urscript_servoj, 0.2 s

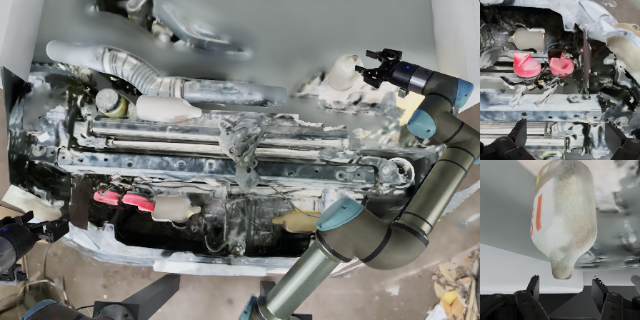R joints 55 -28 30 -94 -25 -87, 928 -494 546, 53 74 -42, -82 58 0, 63. L joints 71 -127 113 -103 -82 -16, 367 358 709, 47 -1 -88, 1 100 0, 88. Camera 357 -122 1530, 21 2 -98, 6 -100 0
servoj([0.9616, -0.4935, 0.5253, -1.6458, -0.4290, -1.5265]) # right
rq_move(71) # right
servoj([1.2446, -2.2236, 1.9745, -1.7977, -1.4390, -0.2713]) # left
rq_move(0) # left

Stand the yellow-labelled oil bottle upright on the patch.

servoj([0.9459, -0.5796, 0.6000, -1.5876, -0.4363, -1.5780]) # right
